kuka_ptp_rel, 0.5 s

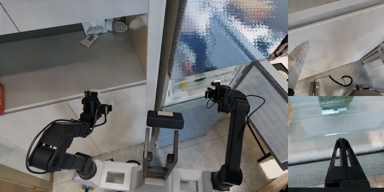R joints -7 150 -68 -57 16 -9, 570 -349 134, 88 19 -44, 21 -98 0, 0. L joints -10 75 -16 -30 10 -6, 292 290 324, 84 0 -54, 0 -100 0, 100. Camera -172 42 1098, 56 4 -83, 8 -100 1

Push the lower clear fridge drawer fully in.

R: PTP_REL {A1 1.08, A2 1.59, A3 -5.24, A4 3.08, A5 -1.19, A6 0.49}
L: GRIP(101.0)
